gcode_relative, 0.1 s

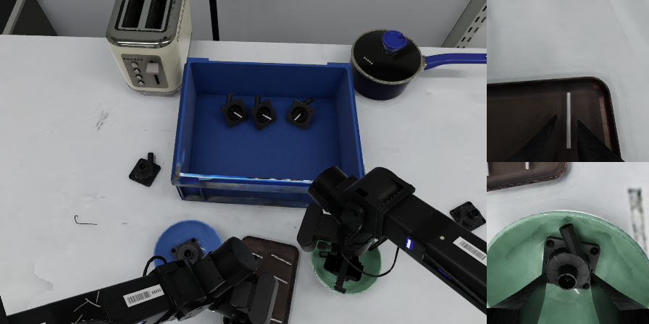R 207 -152 53, -10 -6 -99, 93 -36 -7, 39. L 105 -4 16, -18 -61 -77, -96 27 1, 15. Camera 41 32 776, 44 1 -90, 3 -100 0

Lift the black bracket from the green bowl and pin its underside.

T1 G91 G1 X-0.2 Y-0.2 Z-2.1 A-0.1 B0.1 C-0.1 S37.7
T2 G91 G1 X-0.1 Y-0.7 Z-0.7 A0.0 B0.0 C0.0 S13.8
